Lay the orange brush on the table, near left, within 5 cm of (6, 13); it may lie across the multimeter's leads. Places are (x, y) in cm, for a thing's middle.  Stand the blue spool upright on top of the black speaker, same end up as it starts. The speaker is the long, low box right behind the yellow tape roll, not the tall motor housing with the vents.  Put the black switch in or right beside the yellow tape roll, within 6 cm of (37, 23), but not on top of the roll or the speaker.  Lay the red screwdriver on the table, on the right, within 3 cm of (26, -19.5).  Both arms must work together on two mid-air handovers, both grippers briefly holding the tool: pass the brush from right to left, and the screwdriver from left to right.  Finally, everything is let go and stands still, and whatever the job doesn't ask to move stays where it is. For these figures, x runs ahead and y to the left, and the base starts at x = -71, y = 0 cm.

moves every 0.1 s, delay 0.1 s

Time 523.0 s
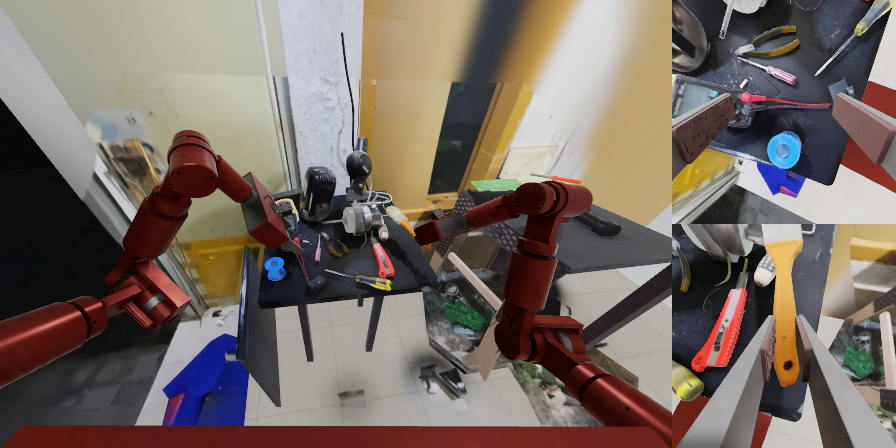C538 R560605371477577559593499537015e587607301 L475597362534587534540520411084e412581315 E500537

R465492485511481493490 L508494507509519505494
R460496493512479492490 L508494507509518505493
R454498498512479492490 L507494507509518505494
R452499500512480492490 L507495507509519505493
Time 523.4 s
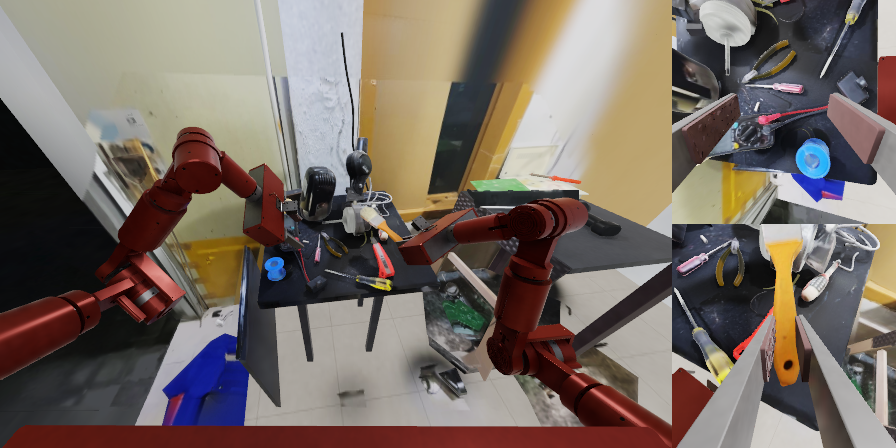C538 R543602364468570564579483559015e583611297 L478595365538585536511535407075e409578316 E500537

R451499501512480492490 L508495507509519505494
R452500500512479492490 L507495507508517505494
R453500500511480492490 L506495506507515504495e505497500
R461499501509484494490 L505496505505511503500e506500500
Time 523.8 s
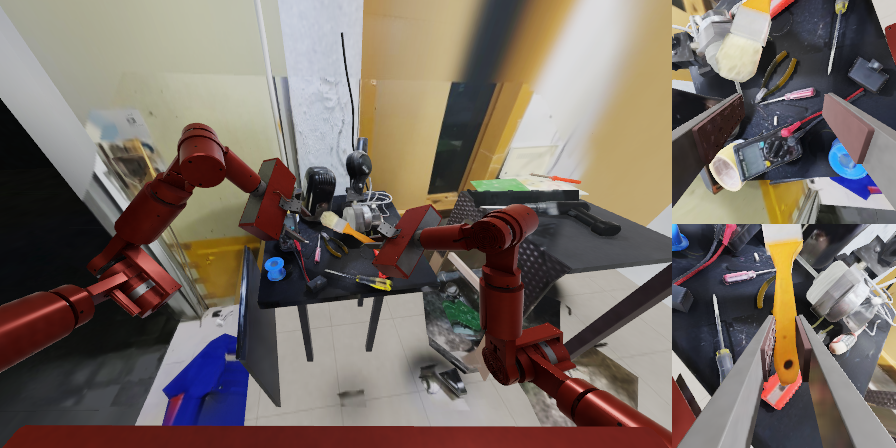C538 R522603364456563564554462575015e581613295 L481593368541584536482547413066e408574317 E500537

R469499500508487495490 L504497503504508502500
R481499500505492497490e503497504 L503498502503506501500
R490499500502496498490e504497504 L501499501501503501500
R496498501
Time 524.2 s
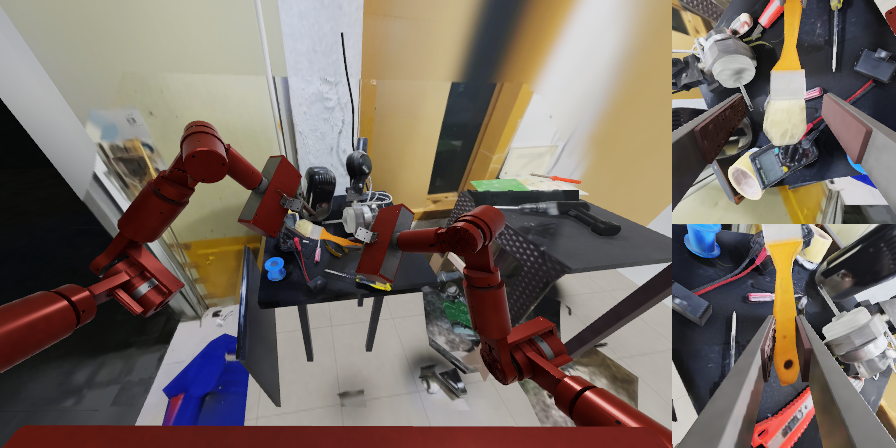C538 R510603364449560561537452579015e580612295 L483592369543583536471550419065e409574317 E500537

R499498501 Le504503499
R500499500 Le504503499
hold
hold
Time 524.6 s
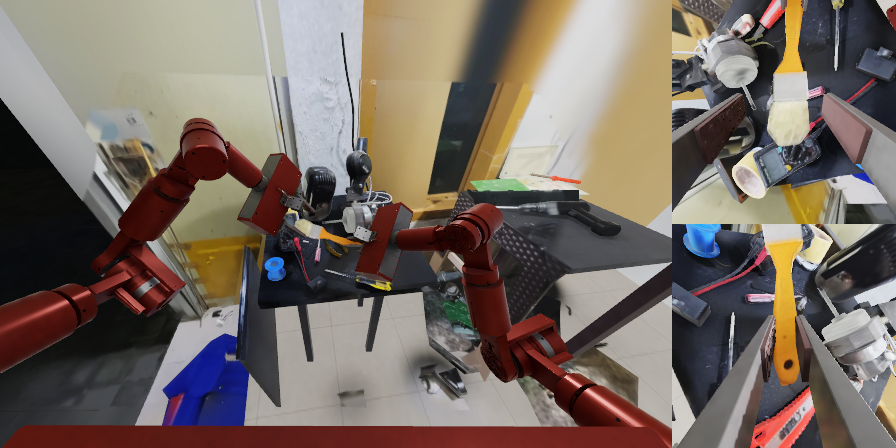C538 R510603364449561561537451579015e581612296 L483591370543583536470551419065e410574317 E500537

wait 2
L503506502500500500495
L506512503500500499495
L508515503500500499495
L508517504
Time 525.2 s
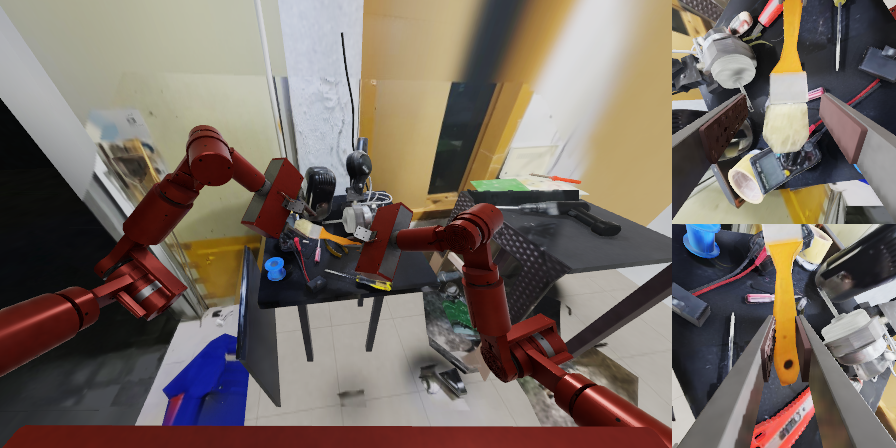C538 R510603364449561561537451579015e581612296 L484594370543583536471551419060e410576316 E500537

L507515504
L506513503
L503506501500499500460
L501501500500499500460
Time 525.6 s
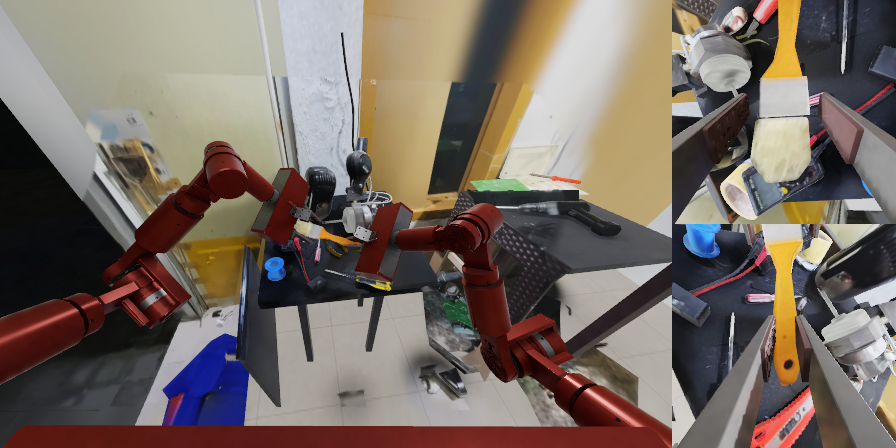C538 R510603364449561561537451579015e581612296 L487600372543583536471551419050e411579315 E500537

L500500500500500500460
L500500500500500500465
L500500500500500500465
L501499500500500500465
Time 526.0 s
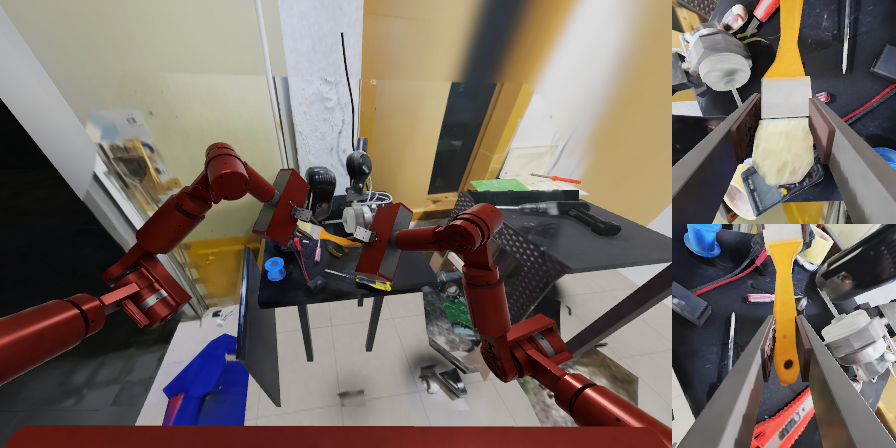C538 R510603364449561561536451579015e581612296 L487600372543583537471551419036e411580315 E500537

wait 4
R500499500500500501532
R500499500500500501532
R500500500501500499520
hold
hold
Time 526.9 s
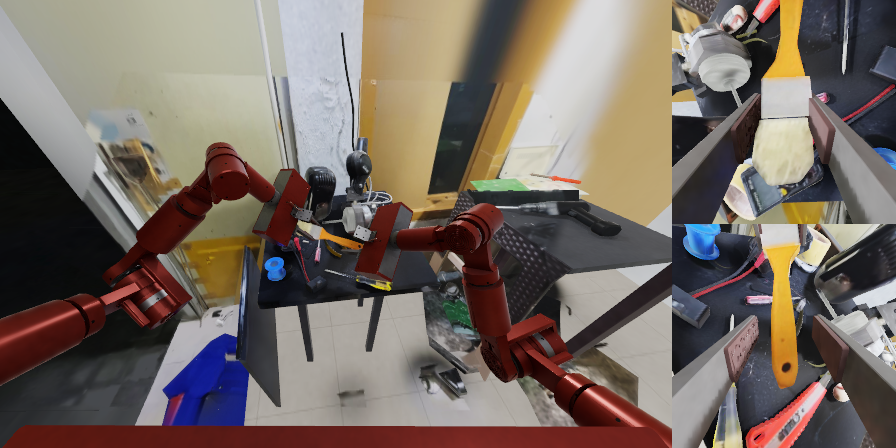C538 R510603364449560562537450579046e581612296 L487600372543583537471551419036e412580315 E500537

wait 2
R504494495500499500500
R509487490
R509485493501493501500 L497501497498498499490
R506486495501486502500 L495502494497495498490
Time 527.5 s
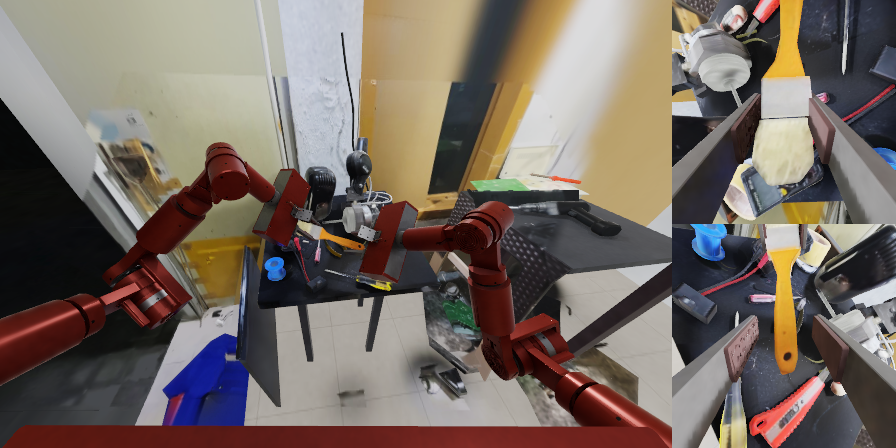C538 R512600361447560560534450580046e582611297 L487601372543583536472551418036e411580315 E500537

R505490497501488502500 L491503489495490497490
R504492499501492501500 L487505485493486497490
R502496500500497500500 L483506482491483496490
R501498501 L481507479489480495490
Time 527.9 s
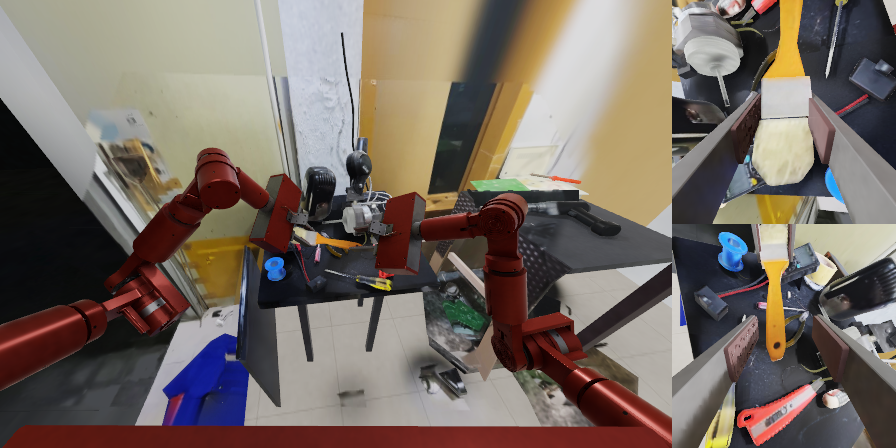C538 R514596360437558552523450583046e586610299 L483602366541584536489544411036e411584314 E500537

L480508478489479495490
Re494502497 L480508478489479495490
Re494502497 L481507478489479495490e495511495
L481507478489479495490e494510495
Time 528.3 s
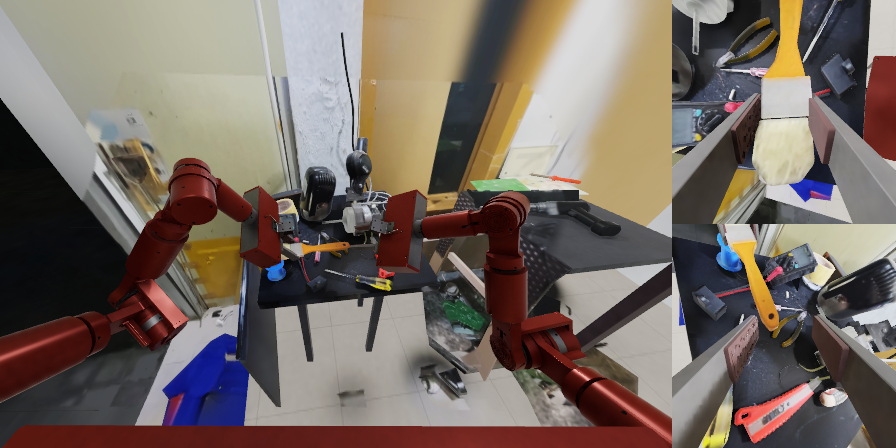C538 R514595361437558552523450583046e586609299 L474605357536587534523527407036e410591311 E500537

L481507479489479495490
L481509478489479495490
L484512481489480495490
L487514484489480495490
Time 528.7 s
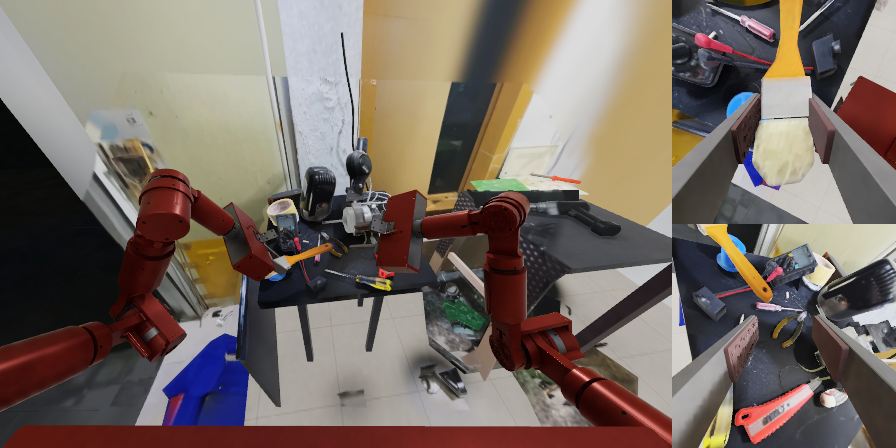C538 R514595360437558552523450583046e585609299 L466609347532590530555508417036e409597308 E500537

L490525488494488497490e489520487
L492534490e483526482
L494528494
L499519498
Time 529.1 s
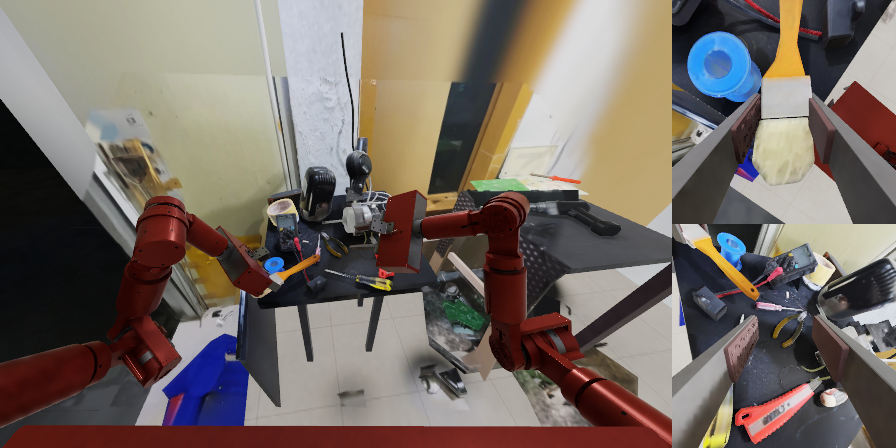C538 R514595360437558552523450583046e585610299 L462621342531591528566500425036e407606302 E500537

Re497501496 L500510500e495506493
Re497500495 L500503499e492498498
hold
hold
